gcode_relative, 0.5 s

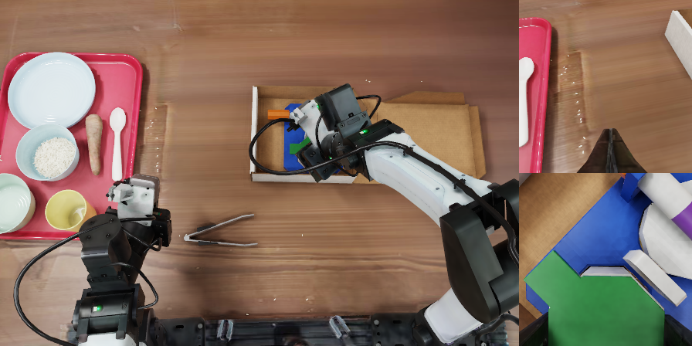R 344 -70 52, 29 24 -93, 65 -76 1, 63. L 250 228 126, 85 -18 -50, -20 -98 0, 0. Camera 45 44 905, 29 0 -96, -2 -100 -1

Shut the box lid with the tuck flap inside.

T1 G91 G1 X0.1 Y-0.4 Z1.0 A-0.4 B0.1 C-0.1 S77.8
